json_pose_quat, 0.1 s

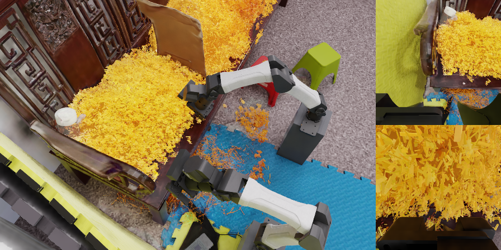R 437 -74 359, 32 -5 -94, -11 -99 1, 16. L 337 316 569, 75 2 -66, 2 -100 0, 73. Camera 149 631 1592, 23 -45 -86, -89 -46 0
{"right": {"position": [0.437, -0.074, 0.359], "rotation": [0.016, 0.985, -0.055, 0.166], "gripper": 0.016}, "left": {"position": [0.337, 0.316, 0.569], "rotation": [0.004, -0.911, -0.010, -0.411], "gripper": 0.073}}

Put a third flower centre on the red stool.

{"right": {"position": [0.436, -0.073, 0.374], "gripper": 0.012}, "left": {"rotation": [0.004, -0.912, -0.009, -0.411]}}
